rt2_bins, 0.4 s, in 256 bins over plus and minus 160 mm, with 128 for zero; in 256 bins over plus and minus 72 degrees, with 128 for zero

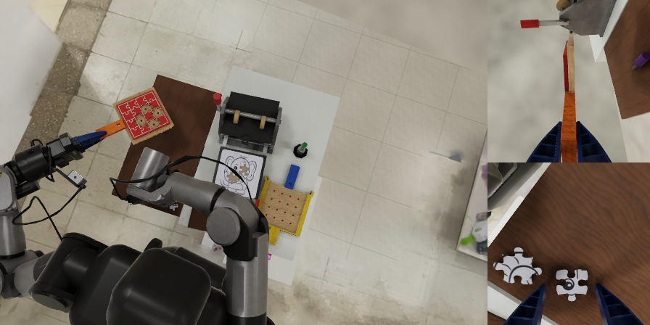R 264 149 20, 0 0 -100, 67 74 0, 45. L 316 366 172, 78 -60 -17, -13 11 -99, 12. Camera 228 -119 1245, 16 8 -98, 41 -91 0

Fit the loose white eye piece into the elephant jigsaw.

0 128 128 122 128 128 128 145 128 128 128 128 128 128 255
